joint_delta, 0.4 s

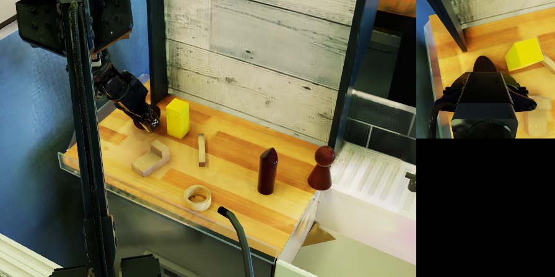R joints 42 45 -4 -41 36 87, 373 249 23, 49 -10 -87, -22 -98 -1, 40. Camera -192 -222 604, 65 39 -65, 52 -86 0

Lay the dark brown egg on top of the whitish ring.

R505441503553552451489
